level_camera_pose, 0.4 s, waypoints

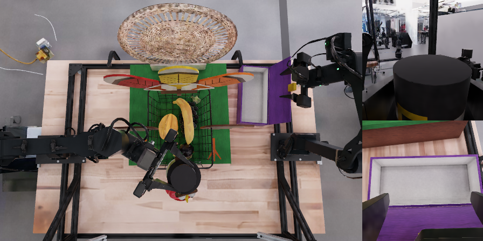R 373 722 227, -51 86 4, 8 0 100, 78. L 7 526 -70, 87 -5 -49, -49 -1 -87, 61. Camera 920, 1 99 13, 100 -1 0
R593680307449586504508500600078 L502632233587495451451499413061

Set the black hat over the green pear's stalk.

L502634233587495452452500413020
